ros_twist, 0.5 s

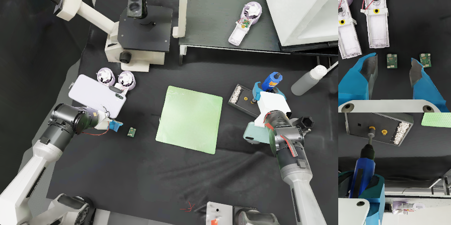R 425 -312 143, 72 -7 -69, 8 100 -2, 31. L 302 202 51, 31 -11 -94, -36 -93 -1, 46. Camera 58 -14 881, 33 2 -94, 7 -100 0

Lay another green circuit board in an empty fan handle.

right_twist: {linear: {x: 0.000, y: 0.000, z: 0.000}, angular: {x: 0.00, y: 0.00, z: 0.00}}
right_gripper: {position: 0.000}
left_twist: {linear: {x: -0.009, y: 0.005, z: -0.015}, angular: {x: 0.01, y: 0.02, z: -0.02}}
left_gripper: {position: 0.046}
